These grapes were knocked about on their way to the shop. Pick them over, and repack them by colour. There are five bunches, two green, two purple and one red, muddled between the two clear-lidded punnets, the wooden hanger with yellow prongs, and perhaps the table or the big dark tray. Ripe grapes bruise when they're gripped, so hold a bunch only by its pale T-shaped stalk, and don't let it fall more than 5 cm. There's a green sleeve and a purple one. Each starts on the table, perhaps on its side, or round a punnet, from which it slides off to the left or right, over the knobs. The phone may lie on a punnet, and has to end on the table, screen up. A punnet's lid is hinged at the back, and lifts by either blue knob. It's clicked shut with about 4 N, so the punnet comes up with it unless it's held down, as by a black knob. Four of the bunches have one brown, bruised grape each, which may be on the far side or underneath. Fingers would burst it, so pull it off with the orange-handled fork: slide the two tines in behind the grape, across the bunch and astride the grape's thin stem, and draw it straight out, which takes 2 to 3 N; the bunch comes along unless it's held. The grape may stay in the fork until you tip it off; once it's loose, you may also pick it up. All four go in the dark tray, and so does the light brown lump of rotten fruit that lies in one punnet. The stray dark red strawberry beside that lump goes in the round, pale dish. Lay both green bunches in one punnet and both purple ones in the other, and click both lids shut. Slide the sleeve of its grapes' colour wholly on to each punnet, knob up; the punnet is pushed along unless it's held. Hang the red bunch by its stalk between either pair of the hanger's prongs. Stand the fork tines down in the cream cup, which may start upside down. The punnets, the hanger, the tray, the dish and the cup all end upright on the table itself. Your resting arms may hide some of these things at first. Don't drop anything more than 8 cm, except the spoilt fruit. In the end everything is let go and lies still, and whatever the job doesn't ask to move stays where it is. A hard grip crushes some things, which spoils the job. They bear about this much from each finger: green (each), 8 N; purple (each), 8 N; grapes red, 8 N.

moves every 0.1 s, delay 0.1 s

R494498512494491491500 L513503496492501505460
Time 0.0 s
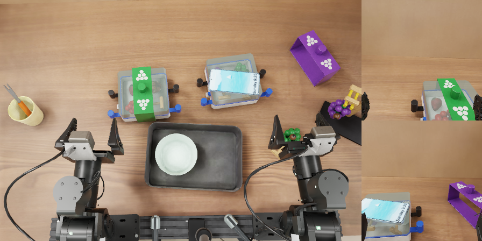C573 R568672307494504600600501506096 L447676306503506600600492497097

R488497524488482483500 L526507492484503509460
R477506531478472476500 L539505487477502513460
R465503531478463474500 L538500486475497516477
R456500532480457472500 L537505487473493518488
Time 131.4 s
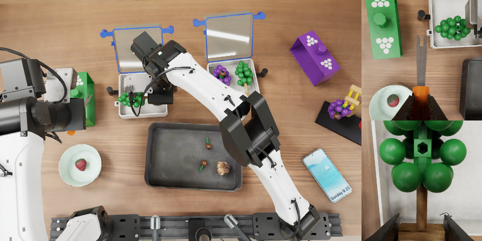C573 R478713333480598500494499600036 L439672306511593535599488501015

R506513493497500497500
R506513493497500497500
R506513493497500497514
R506513493497500497514
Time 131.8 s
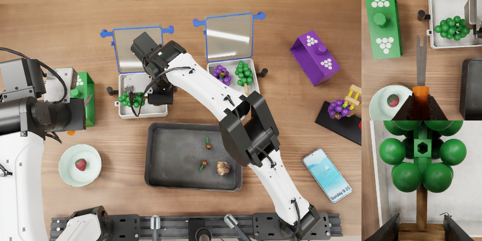C573 R478714333480598499494499600042 L439672306511593535599488501015

R505510494497500498507
R504507496
R502504498
R501503499
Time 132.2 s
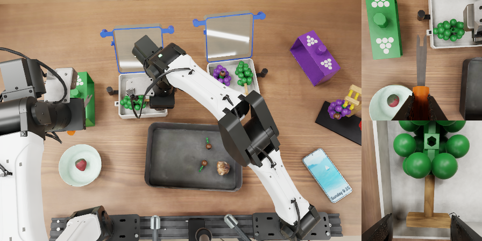C573 R479716332482598497494502600049 L439672306511593535599488501015

hold
hold
R498490501501500501500
R496478503502500502500
R496459505504501503500
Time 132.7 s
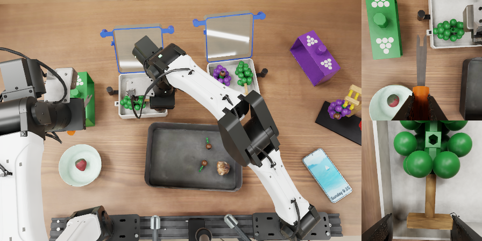C573 R480716331483598497494502600049 L439672306511593535599488501015

R494440509506502505500
R516444514510515503492
R539454517513528500492
R561467512513541495485
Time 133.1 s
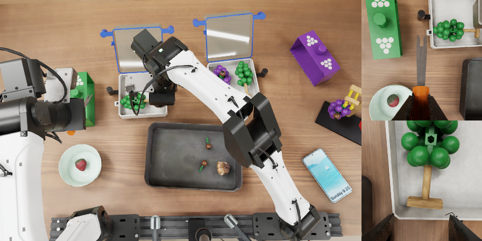C573 R483708331483598501501500600042 L439672306511593535599488501015

R572472514515550493488
R575478513516555492494
R575481511516557492500
R573485509516557491500
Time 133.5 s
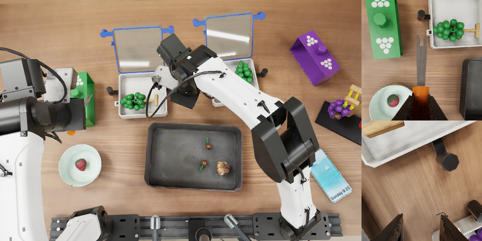C573 R505707334498599516547487587030 L439672306511593535599488501015

R570488509516556490500
R567489509516555490500
R566489509517554490500
R564484510518551491500
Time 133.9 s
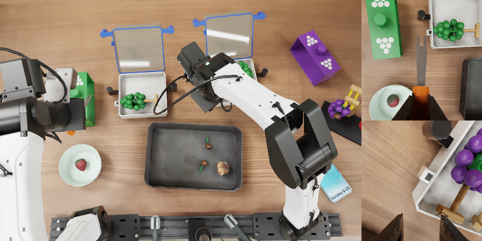C573 R526711335521596519581472552030 L439672306511593535599488501015

R561480510519547491500
R541477510517533494500
R523477508514520496500
R510478506511510498500
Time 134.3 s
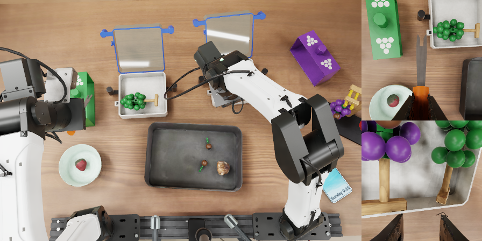C573 R540711337536591518590461517030 L439672306511593535599488501015

R507479505508506499500
R506480504507504499500
R505480505507503499500
R504482505506502500500
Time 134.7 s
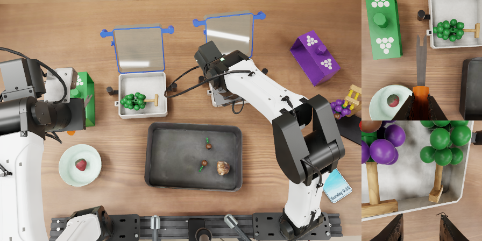C573 R541709337538590520591460512030 L439672306511593535599488501015

R503488503504501500500
R502495502
R502499501
hold
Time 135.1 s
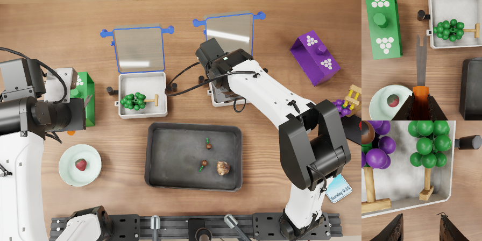C573 R542706338538590523591459510030 L439672306511593535599488501015

hold
hold
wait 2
R504515500497499500500
R507525500496499501500
